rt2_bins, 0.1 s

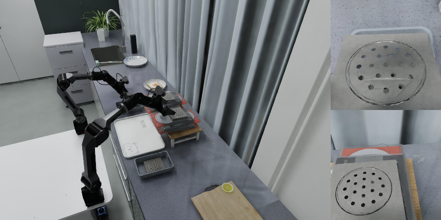R 486 -141 264, 86 0 -50, 0 -100 -1, 103. L 346 298 125, 59 -1 -81, -7 -100 -4, 100. Camera 84 -1063 977, 31 75 -59, 92 -38 0

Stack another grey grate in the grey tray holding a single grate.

0 128 129 128 128 128 128 0 128 128 128 128 128 128 45
